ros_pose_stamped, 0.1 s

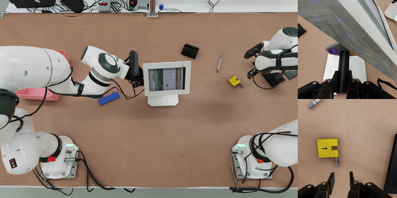R 406 -574 107, -3 -6 -100, 55 -83 4, 33. L 336 41 181, -1 -73 -68, -100 -5 6, 22. Camera -96 30 1036, 36 0 -93, 0 -100 0
right_pose: {position: {x: 0.4057, y: -0.5737, z: 0.1073}, orientation: {x: 0.957, y: 0.289, z: -0.025, w: 0.026}}
right_gripper: {position: 0.0328}
left_pose: {position: {x: 0.3365, y: 0.0412, z: 0.1812}, orientation: {x: 0.674, y: -0.622, z: 0.268, w: 0.294}}
left_gripper: {position: 0.0225}

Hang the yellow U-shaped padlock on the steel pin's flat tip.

right_pose: {position: {x: 0.3883, y: -0.5682, z: 0.1086}, orientation: {x: 0.956, y: 0.293, z: -0.004, w: 0.001}}
right_gripper: {position: 0.0325}
left_pose: {position: {x: 0.3355, y: 0.0392, z: 0.1821}, orientation: {x: 0.673, y: -0.623, z: 0.268, w: 0.295}}
left_gripper: {position: 0.0002}
